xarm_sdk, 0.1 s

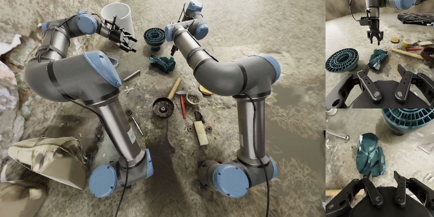R 823 -69 114, 1 29 -96, 86 -50 -14, 71. L 764 189 214, 3 -82 -57, -100 -3 0, 88. Camera 77 14 769, 40 0 -92, 0 -100 0
right.set_servo_cartesian([823.0, -69.3, 114.0, -171.5, -14.4, 57.7])
right.set_gripper_position(688)
left.set_servo_cartesian([764.4, 189.2, 214.1, -179.7, -55.1, -88.3])
left.set_gripper_position(850)

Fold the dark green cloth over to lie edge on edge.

right.set_servo_cartesian([827.9, -58.6, 102.2, -170.8, -14.7, 57.5])
right.set_gripper_position(496)
left.set_servo_cartesian([764.4, 189.3, 214.1, -179.7, -55.1, -88.3])
